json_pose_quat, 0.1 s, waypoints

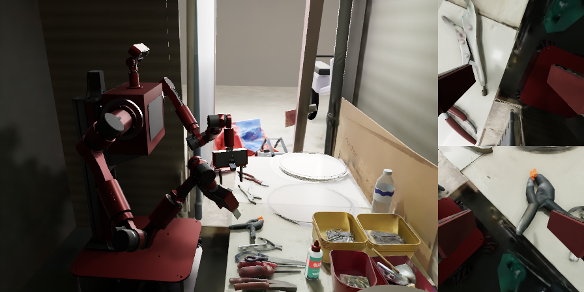R 492 -335 80, 38 39 -84, 71 -70 0, 92. L 484 -57 75, 6 -16 -98, -94 -35 0, 92. Base. Camera 555 -1491 773, -8 94 -34, 100 9 0
{"right": {"position": [0.492, -0.335, 0.080], "rotation": [0.109, -0.884, -0.372, -0.263], "gripper": 0.092}, "left": {"position": [0.484, -0.057, 0.075], "rotation": [0.049, 0.819, -0.567, 0.074], "gripper": 0.092}, "base": [0.000, 0.000, 0.000]}

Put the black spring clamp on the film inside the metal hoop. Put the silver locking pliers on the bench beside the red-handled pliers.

{"right": {"rotation": [0.111, -0.884, -0.371, -0.263]}, "left": {"position": [0.485, -0.057, 0.075], "rotation": [0.051, 0.820, -0.565, 0.075]}, "base": [0.019, -0.003, 0.002]}
